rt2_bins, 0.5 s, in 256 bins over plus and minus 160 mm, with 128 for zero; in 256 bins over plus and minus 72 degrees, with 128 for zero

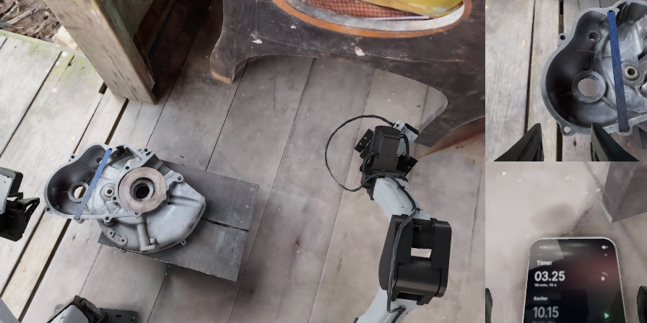R 502 -395 40, 63 -39 -67, -54 -84 -1, 97. L 233 419 247, 64 -14 -75, -22 -98 0, 35. Camera 62 -40 1057, 34 3 -94, 9 -100 0

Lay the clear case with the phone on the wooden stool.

0 128 130 123 137 143 128 0 128 128 128 128 128 128 164
